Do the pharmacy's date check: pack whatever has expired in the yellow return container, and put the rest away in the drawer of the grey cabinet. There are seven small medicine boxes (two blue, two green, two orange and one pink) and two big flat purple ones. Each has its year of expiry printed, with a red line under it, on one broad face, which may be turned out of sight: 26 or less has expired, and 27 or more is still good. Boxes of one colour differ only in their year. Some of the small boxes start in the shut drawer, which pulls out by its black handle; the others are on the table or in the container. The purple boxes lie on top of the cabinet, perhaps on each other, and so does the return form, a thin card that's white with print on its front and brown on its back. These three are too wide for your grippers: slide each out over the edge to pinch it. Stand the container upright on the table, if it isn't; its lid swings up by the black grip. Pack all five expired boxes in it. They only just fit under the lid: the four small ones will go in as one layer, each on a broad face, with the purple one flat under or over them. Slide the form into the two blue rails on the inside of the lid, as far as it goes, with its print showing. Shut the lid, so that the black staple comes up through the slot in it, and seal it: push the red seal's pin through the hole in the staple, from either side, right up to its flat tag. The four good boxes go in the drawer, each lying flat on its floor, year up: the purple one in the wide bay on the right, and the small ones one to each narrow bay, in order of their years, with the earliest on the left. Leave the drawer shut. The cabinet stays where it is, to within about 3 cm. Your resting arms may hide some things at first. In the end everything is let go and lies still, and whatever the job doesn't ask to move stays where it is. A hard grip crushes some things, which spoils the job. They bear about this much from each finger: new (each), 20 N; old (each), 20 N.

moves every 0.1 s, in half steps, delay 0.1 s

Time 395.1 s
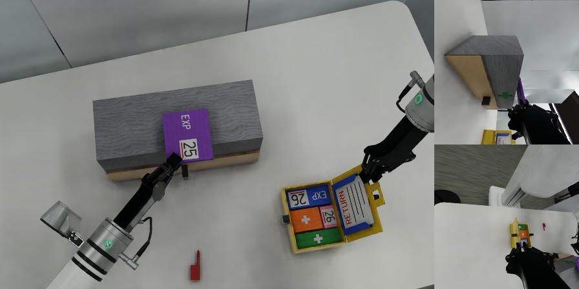C570 R561692302469588464409462484013e594600283 L484687310560503580499400504007e424643215

L526486476484498497500
L526492476484498497500
L542488471478496498500
L553482467476498496500
L548494468476498496500
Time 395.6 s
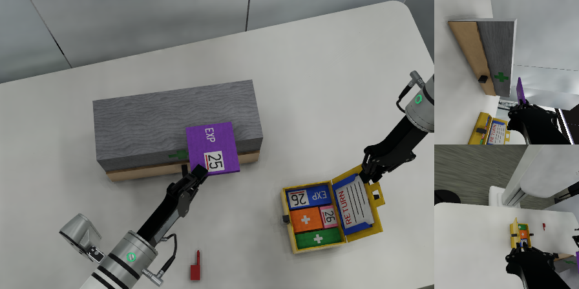C570 R561692302469588464409462484013e594600283 L496682302559515579498402521007e419642203

L556498469474498496500
L560498470475496494500
L561504474475496492500
L563512476475498494500
L562510480477498494500
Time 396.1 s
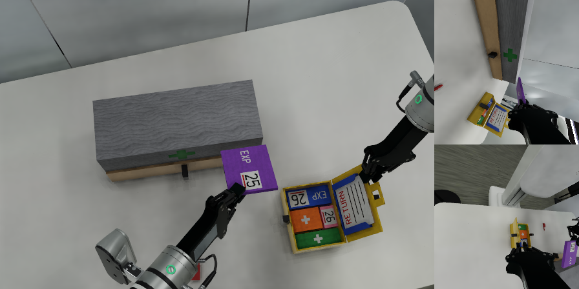C570 R561692302469588464409462484013e594600283 L510683295559529575495408540007e431649190

L561516486477496494500
L563524491477496494500e579518502
L564522493477498494500e562512515
L561528490480502499500
L554524493482500497500
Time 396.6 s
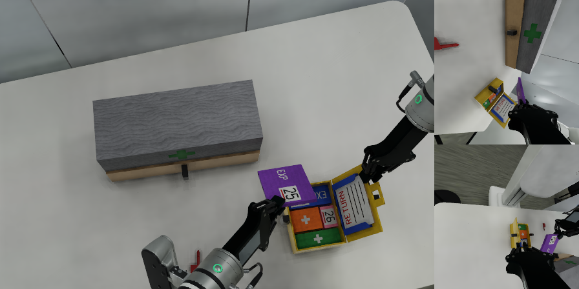C570 R561692302469588464409462484013e594600283 L526689292559542568491419558007e452655187

L542522493486498498500
L535516496492502501500
L520510500
L514510498498502502500
L514514498496500499500
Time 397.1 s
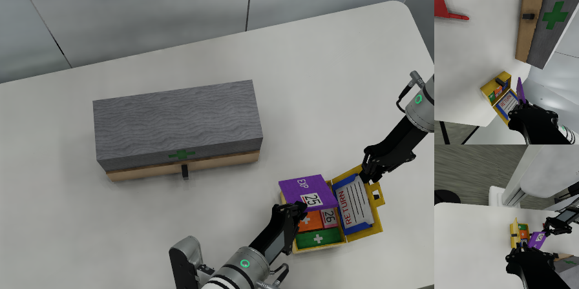C570 R561692302469588464409462484013e594600283 L534693290560548564489426566007e454656194

L516512499496500499500
L513510498
L513508498498502500500
L511508498
L511508498498500500500
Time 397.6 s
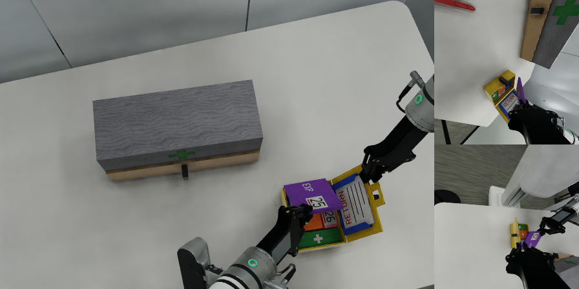C570 R561692302469588464409462484013e594600283 L537696290560550563488428569007e453656197

L511510498
L508506499498502500500
L506502499
hold
hold
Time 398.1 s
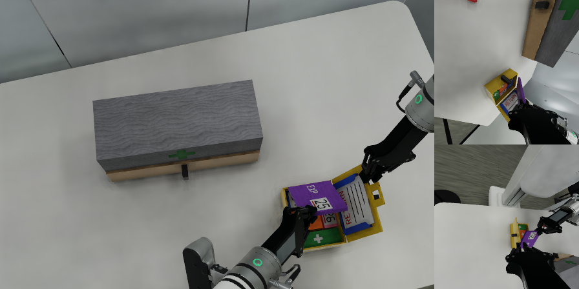C570 R561692302469588464409462484013e594600283 L539698290560551562489429570007e452656200

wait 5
L499504504492500501500
L499508508484500499500
L501510506490500500500
L502514500
L502518498
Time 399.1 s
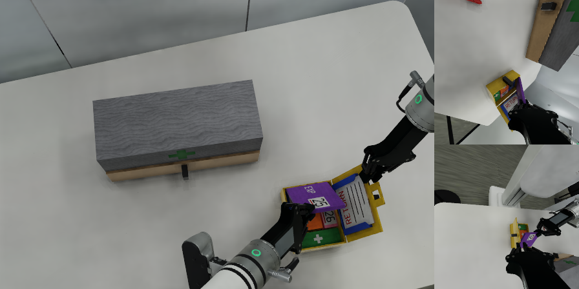C570 R561692302469588464409462484013e594600283 L538700291560555558488435575007e452656204

L500520498
L502510500502500500536
L500502500502500500536
L500500498500502500526
L500500498500502500507
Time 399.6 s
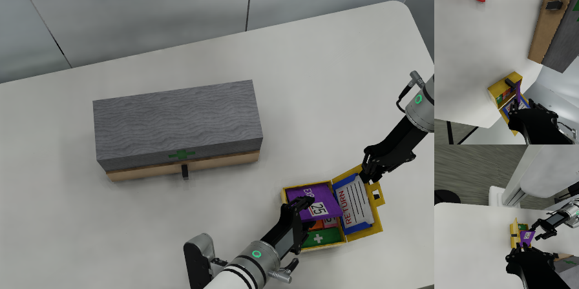C570 R561692302469588464409462484013e594600283 L538702291560555558488435575039e452656204

hold
hold
hold
L492494490
L484488485
L481486482
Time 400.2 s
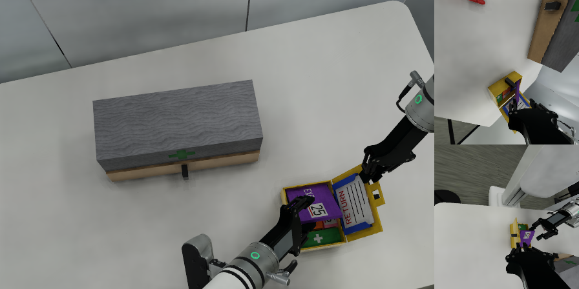C570 R561692302469588464409462484013e594600283 L537701290560555558488434574042e450655204

L481486480
L488494488
L495502495
hold
hold
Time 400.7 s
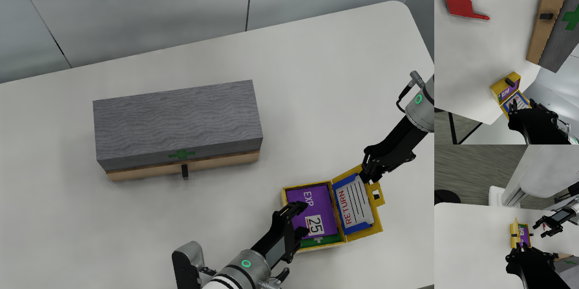C570 R561692302469588464409462484013e594600283 L535699287560555558488434574042e447655202

hold
R505492507502500500500 L491504494499508508500
R510484514504502501500 L482508489500516514500
R515478519506502501500 L475508492503518517500
R516484515504508501500 L473510491503518519500
R516492511500516500500 L473508491501518518500
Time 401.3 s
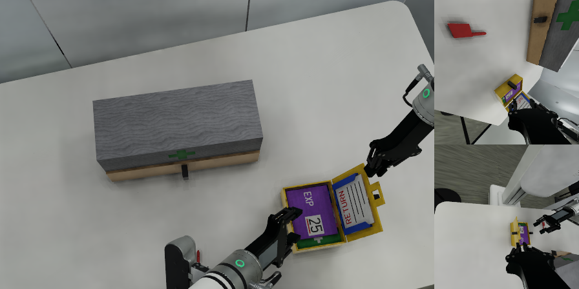C570 R562689304468589466409462485013e596599283 L531701285560561552503434575042e441653207

R519498509498518502500 L475508492501518518500
R519502507498522502511 L475508492501518518500e460470554
R518506501496524501511 L475508492501520518500e460466554
R522508504496524501507 L473508491503520519500
R522508504494526501500 L475508490501518516490
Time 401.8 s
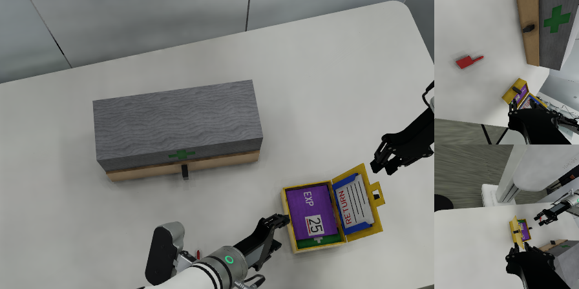C570 R566689306462587470408460502022e601599281 L525704282557571542526436572042e432647219

R520508503494526501500 L475508490501520516490
R518506501496524501500 L475508490501518518493
R518506503496524501500 L475508490501518518500
R520508503494526501500 L478508488501520518500
R518508501494526501500 L473508491503518517500
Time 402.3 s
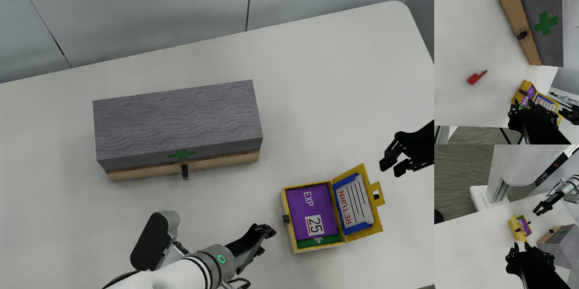C570 R571691306454585475412460527023e606601278 L518706278551580532549442565033e427639229

R514508498492524499500 L475508490503518517500
R511508496490522498500 L473510489501520518500e493466537
R505508495490522500500 L477508490501520518500e497464540
R504512490490522500500 L473508493501518518500
R502512490488522500500 L473508491501518518500
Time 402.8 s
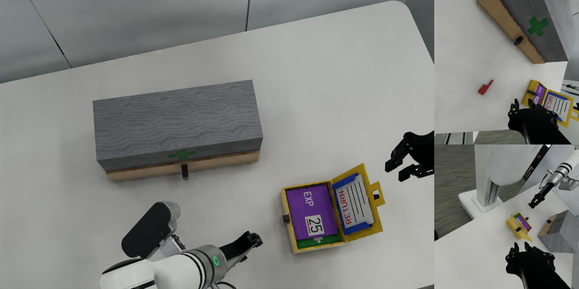C570 R572693305450583478419463546023e609603275 L512708275544586526567450555033e426632236

R505510493488522500500 L473510493501518518500
R502510488488522500500 L475510492501518518500
R500510486488522500500 L473510491501518518500
R505510493490522500500 L473508491501518516500
R505510493490522500500 L473508491501518516500
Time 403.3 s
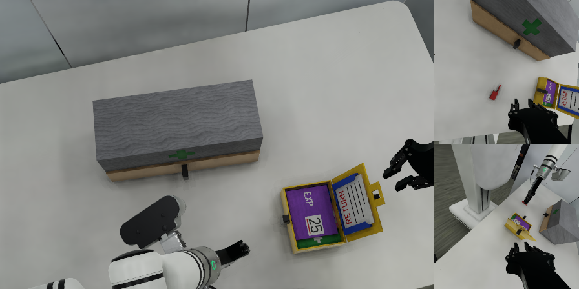C570 R572696302445581479430470565023e611604273 L505711273533592520582462542033e427626243

R504510490488522500500 L473510491501518518500
R503508492490522500500 L475508492501518518500
R503510492490522498500 L475508492501518518500
R507510493488524498500 L477508490501518518500
R507510493488522500500 L477508490501518516500
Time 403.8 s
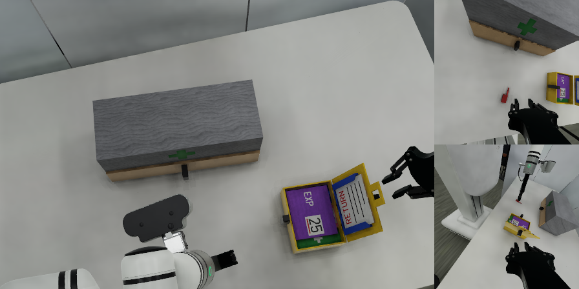C570 R572698300441579482445478580023e615606270 L498713270521597516593476527033e430622247

R506510491488522500500 L477508490501520516500
R502510488488522500500 L475510490501520518500
R504510490490522498500 L477508490501518518500
R501508492490522498500 L477508490501518516500
R495504493488522498500 L475510490501518518500
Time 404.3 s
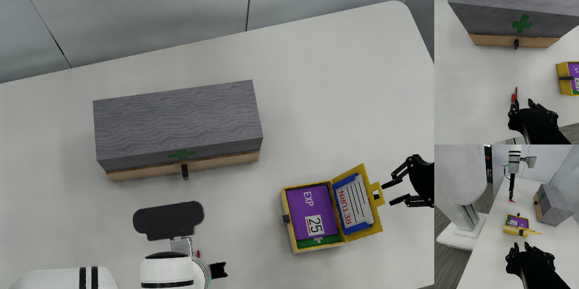C570 R572700297438577485462487592023e618606266 L492716267508599514599491511033e435620251

R493502495488522498500 L475508492501518518500
R487496496490522498500 L489504496501512508500e509512497
R485494495490522496500 Le499516492
R482494497490520496500
R492496501494512497500
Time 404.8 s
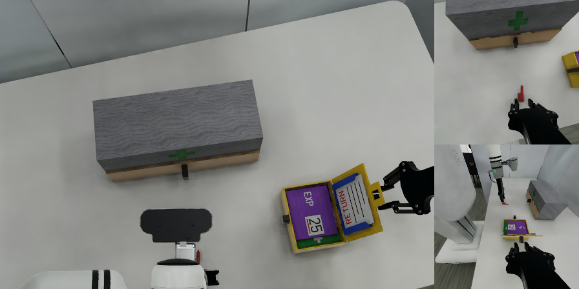C570 R566699295436576489482499598023e622602263 L488717265500599514600500501033e437621252

R490494500
R484492499
R486492502
R487494502 Le501512494
R482492499 Le501514492
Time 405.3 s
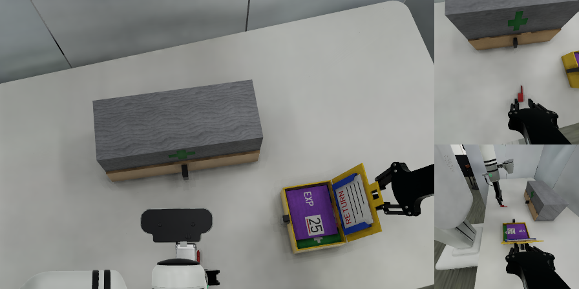C570 R562698294436576490484500599023e622600263 L488717265500599514600500500033e437621252

R476490498
R484492501
R482494501
R478498500
R474498499
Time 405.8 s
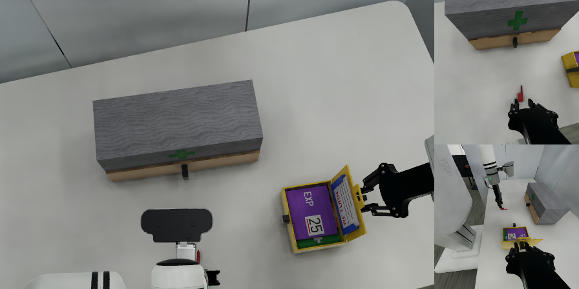C570 R556696293436576490484500599023e622598264 L488717265500599514600500501033e437622251

R476498500
R476502498
R476506498
R472506497
R472506497 Le501510494
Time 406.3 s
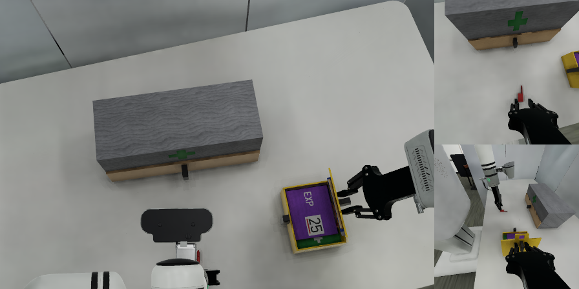C570 R550697292437577490484500599023e621598266 L488717265500599514600500501033e437622251

R474510497 Le501510494
R476514496
R474516496
R474516497
R476516496
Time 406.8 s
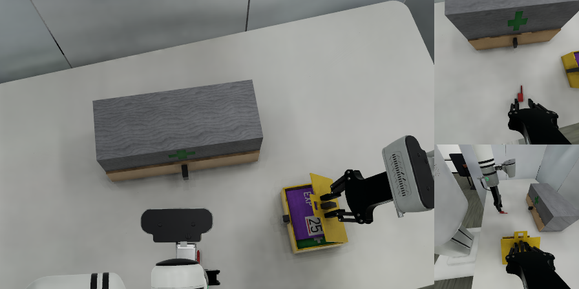C570 R543700292437577490484500599023e618600268 L488717265500599514600500501033e437623250

R480516497
R484518497
R486516500e496522499
R488512500e499520496
R492514497
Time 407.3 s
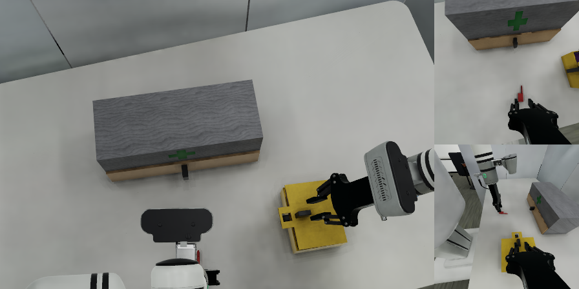C570 R539704291437577490484499599023e616604269 L488717265500599514600500501033e436623250

R495516495
R494514497
R494512499
R496512499
R496512499
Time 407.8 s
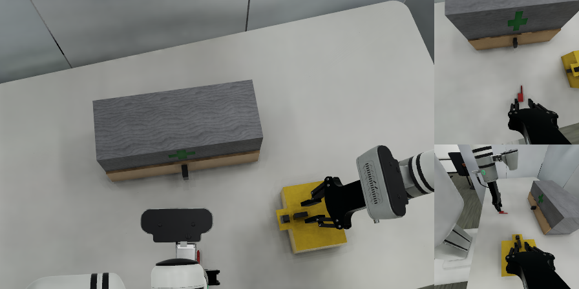C570 R537707291437577490484500599023e615607269 L488717265500599514600500501033e436623250

R498510500
R498510498
R500510500
R500510500
R498508498
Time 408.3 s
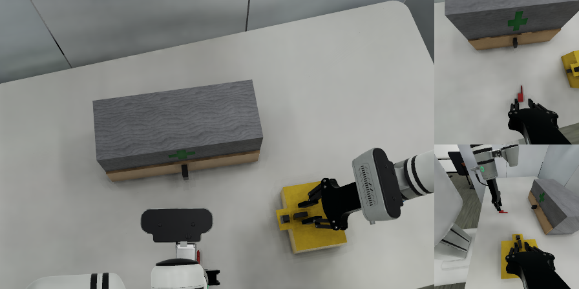C570 R536709291437577490484500599023e614609269 L488717265500599514600500501033e436623250

R498510498
R500510500
R500510498
R498510498
R500510498
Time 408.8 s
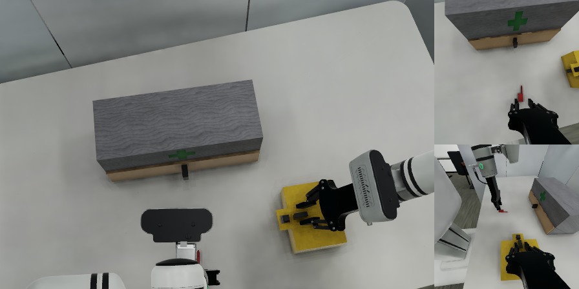C570 R536711291437577490484500599023e613611269 L488717265500599514600500501033e436623250

R500508498e501514492
R500506498500500500477
R501504496500500502477
R502502498500502500489
R502502498498502500492
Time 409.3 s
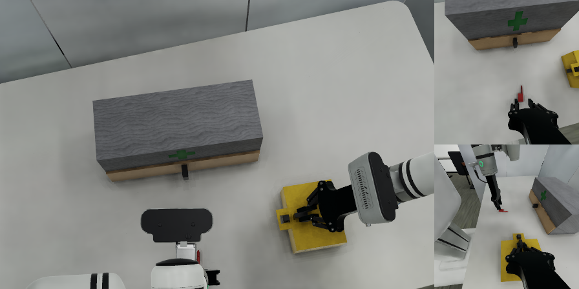C570 R535712290436576490484499599009e613613268 L488717265500599514600500501033e436623250

R502502500500500500492
R502502500500500500492
hold
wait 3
L500512502
L501522504
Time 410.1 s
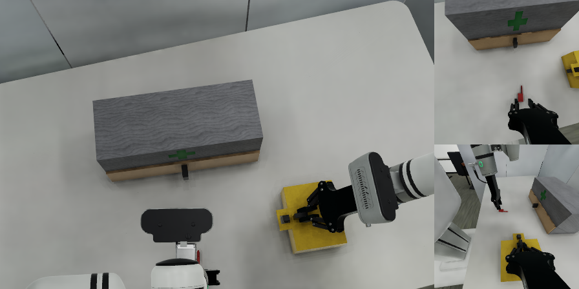C570 R536712290436576490484500599009e614613268 L488718266500599514600500501033e437624250

L500522502
L500514500
L500512500
L500514502
L500514500
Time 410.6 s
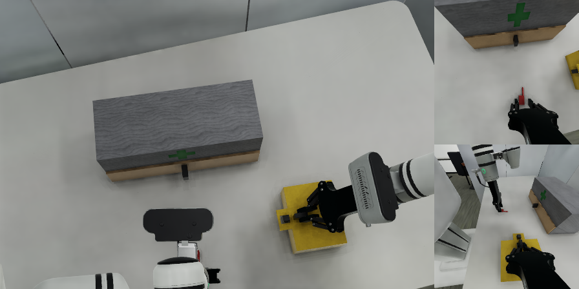C570 R536712290436576490484500599009e614613268 L488721266500599514600500501033e437626249

L498514500
L500512500e504518489
L498510502e502518488
L500506498500500502468
L500502500500500502468
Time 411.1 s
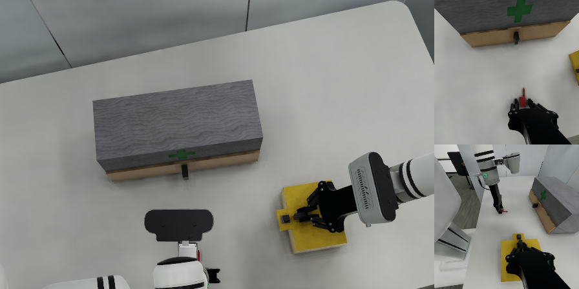C570 R536712290436576490484500599009e614613268 L488724266500599514600500500026e438628247

L502500500500500500481
L498500502500500500484
L498500502500500500484
L500500500500500500484
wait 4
L508478501
L515456505
L543450512501496496490
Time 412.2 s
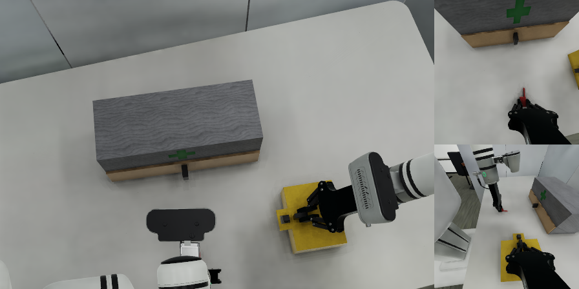C570 R536712290436576490484500599009e614613268 L489722266500599514600500500017e439628248

L562454515501492494490
L573462513501494494490
L569470512501496496490
L559476508500496498490
L559484508501494496490
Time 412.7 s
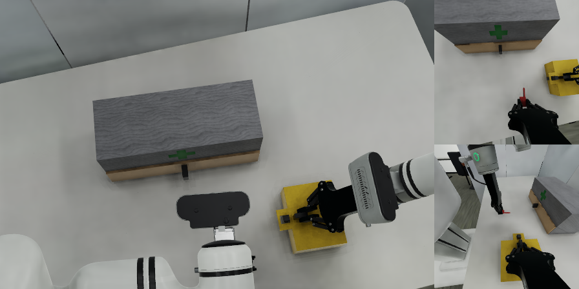C570 R536712290436576490484500599009e614613268 L505712270503599515600496507017e450625253

L567490512501494496490e556482514
L546494506e538478515
L546498506501498496490
L547504508501494496490
L544502504
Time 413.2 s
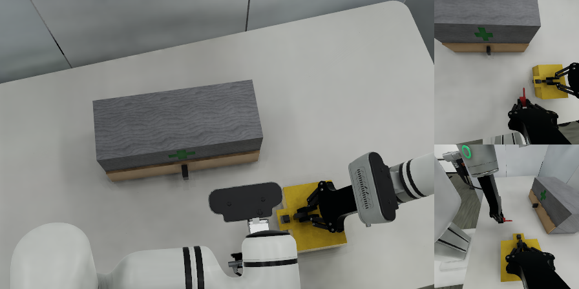C570 R536712290436576490484500599009e614613268 L518710273505599515599494512017e461621256

L534504504500498498490e531480507
L531504507500496498490e531476507
L529502507
L524504502500498498490
L514502498
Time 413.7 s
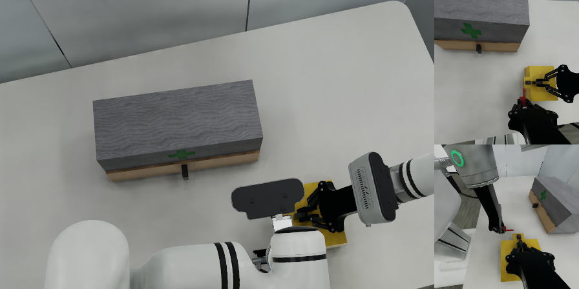C570 R536712290436576490484500599009e614613268 L526711274506599516599492515017e469619256

L510504502e513480506
L511504504e517476507
L511502506
L510504504
L512506502
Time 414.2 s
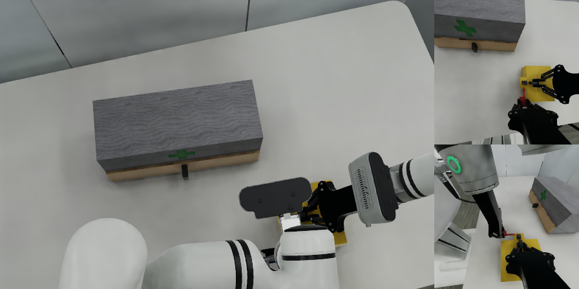C570 R536712290436576490484500599009e614613268 L529712275507599516598491516017e472616257

L512504502e518484501
L508502499e513478504
hold
hold
hold
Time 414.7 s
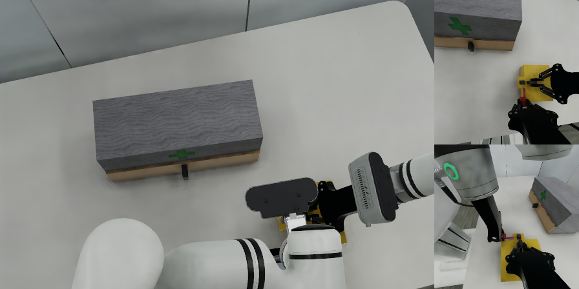C570 R536712290436576490484500599009e614613268 L531713275507599516598491515017e475614257

hold
L497500504
L497500508
L497502508
L497502506498498500490
L496500510e503482505
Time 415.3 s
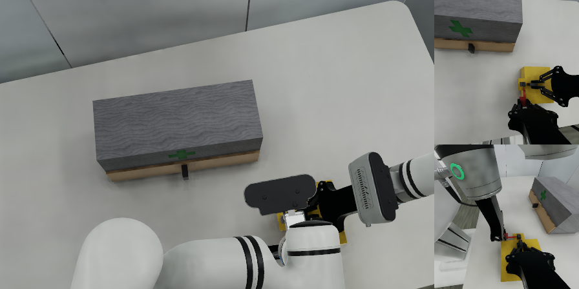C570 R536712290436576490484500599009e614613268 L530713277507599516598491515017e475614257

L498500514e505480507
L499498518
L499500516
L497500518
L497498516
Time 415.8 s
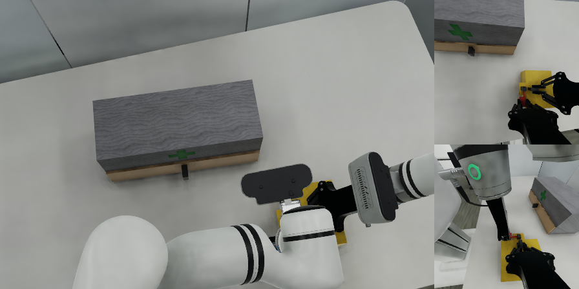C570 R536712290436576490484500599009e614613268 L529713281507599515598491516017e476611258

L499498508
L498500510e506486503
L498500514e506484503
L497498516
L498498512
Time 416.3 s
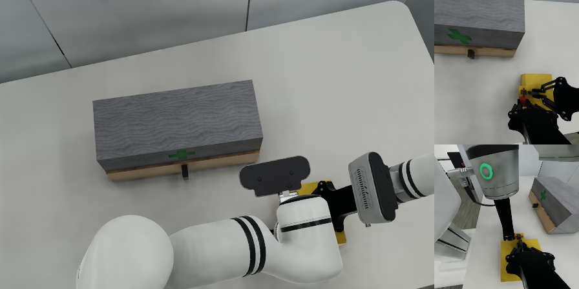C570 R536712290436576490484500599009e614613268 L529713283507599515598491516017e476610258

L498500512
L498500512
L499500508
L499498506
L499498506
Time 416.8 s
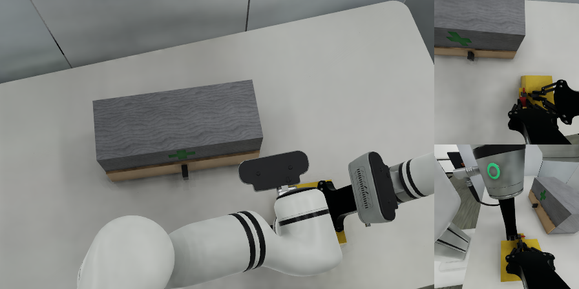C570 R535712291436576490485500599009e614613268 L529713284507599514598491516017e477610258

L499500506
L499500506
L499498506
L499498506
L499500506
L499500504
L499500504
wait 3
R501500496500498500514 L500500502502500500514
R501500496500498500512 L500500502502500500511
R499500494498500500509 L500500498500500500509
L504502487
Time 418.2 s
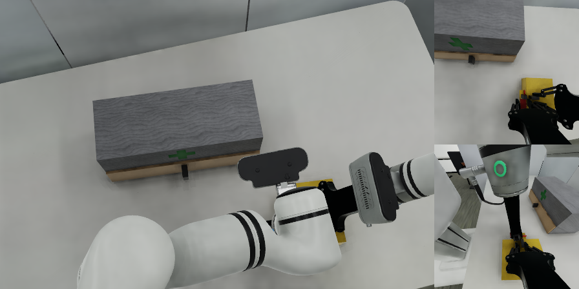C570 R536713290436576490484500599018e614613268 L528713286506598517598491516026e477610258

L504500490
L501500492
R506490503 L501488494
R511480504 L499476496
R515472507 L498470498
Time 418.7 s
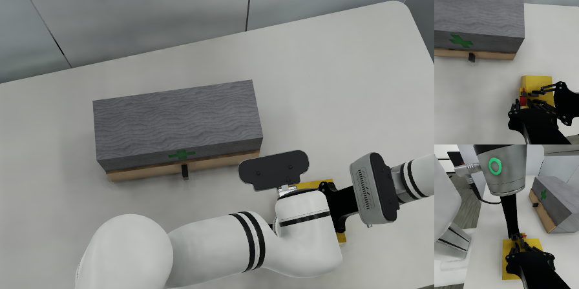C570 R537712290437577490484500599019e614612268 L529711285507599516598491516027e476609258

R513470506 L498470498
R507480507 L498482500
R505480507 L500482500
R505472505 L499476496
R509468508 L501470496e497468508
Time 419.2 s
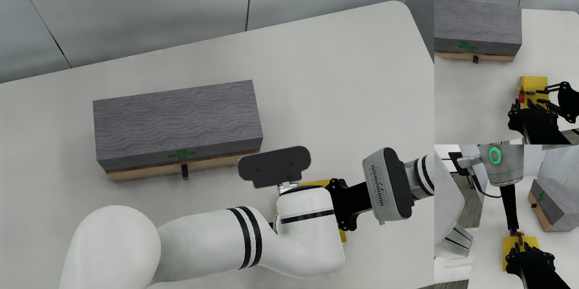C570 R540707290437577490484500599020e617608267 L528706284507599516598491516027e474604260

R511470508 L498470498e497466506
R511470508 L498470500
R509468506 L498470498
R503478507 L500482498
R499490506 L500494500
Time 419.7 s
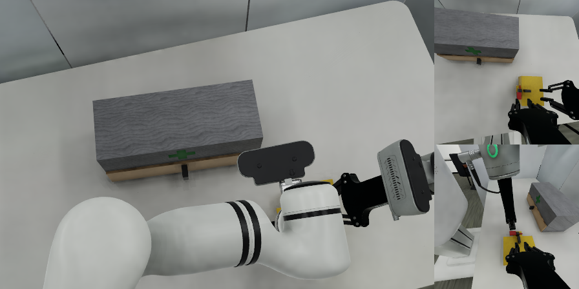C570 R543701291437577490484500599020e619603266 L528699283507599516598491516027e473598261

R495494503
R495494503
R495494505
R495492505
R497494504
R498496502
hold
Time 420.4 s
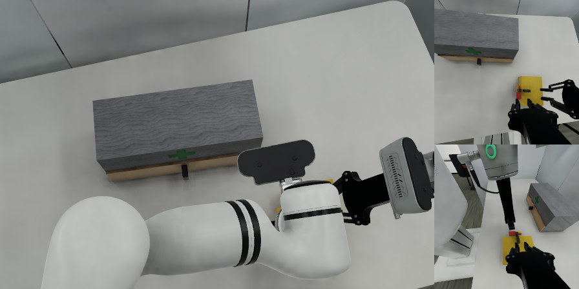C570 R543701291436576490485500599020e619603266 L528698283507599516598491516027e473598261

hold
hold
hold
hold
hold
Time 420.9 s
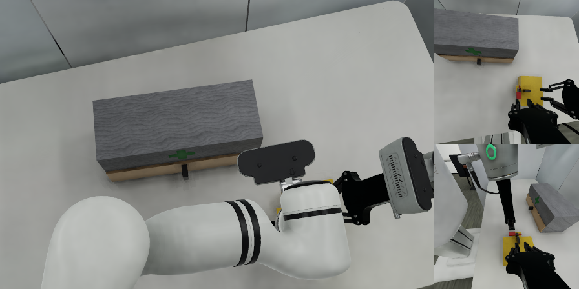C570 R543700291436576490485500599020e619603266 L528698283507599516598491516027e473598261

hold
hold
hold
hold
hold
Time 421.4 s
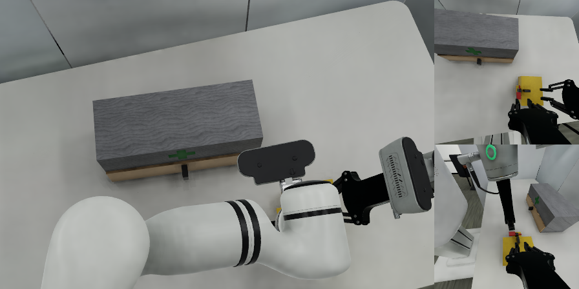C570 R543700291436576490485500599020e619603266 L528698283507599516598491516027e473598261

hold
hold
hold
hold
hold
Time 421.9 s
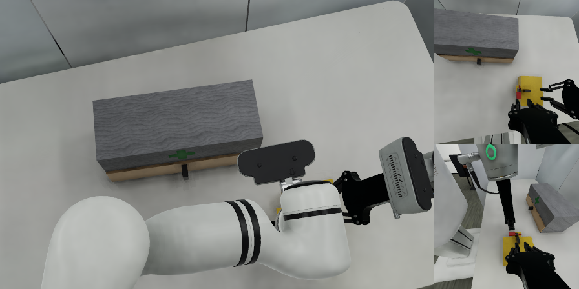C570 R543700291436576490485500599020e619603266 L528698283507599516598491516027e473598261

done
